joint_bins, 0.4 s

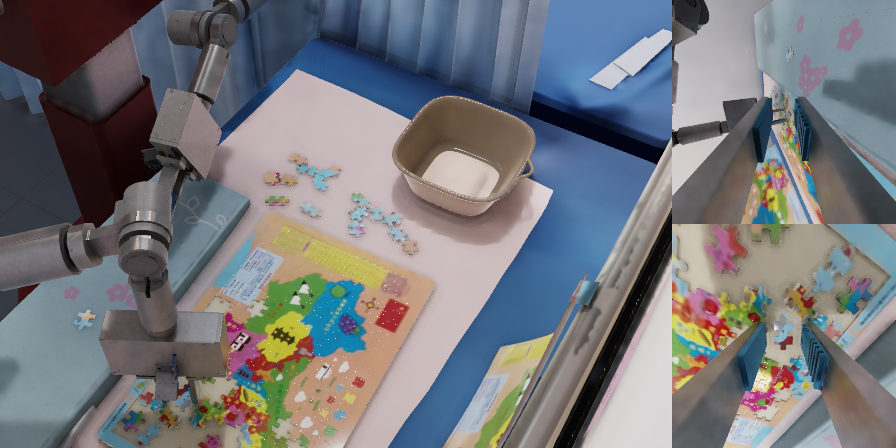R joints 145 -78 43 67 44 -103 -84, 427 -336 35, 0 -1 -100, -87 -50 1, 31. L joints 57 93 -10 -91 -19 35 76, 264 -154 124, 22 -88 -42, -10 41 -91, 20. Camera 888 -686 1051, -33 54 -77, 85 52 0

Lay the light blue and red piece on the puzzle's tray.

134 128 131 135 131 116 132 102 128 128 128 128 128 128 128 69
